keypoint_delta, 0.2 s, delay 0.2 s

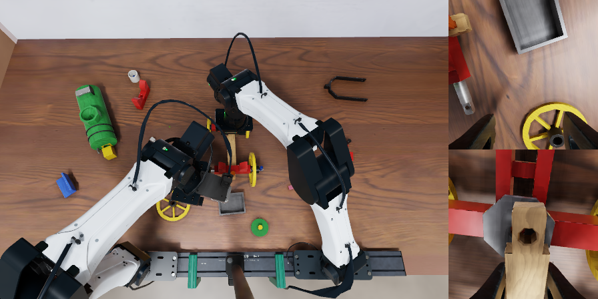R 17 738 318, -8 100 -2, 100 8 3, 23. L -64 676 131, 20 98 -4, -23 1 -97, 48. Camera 794, 0 94 34, 100 0 0

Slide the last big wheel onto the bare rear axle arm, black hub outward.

R503495500511501503479499502 L498516463414503536436502519
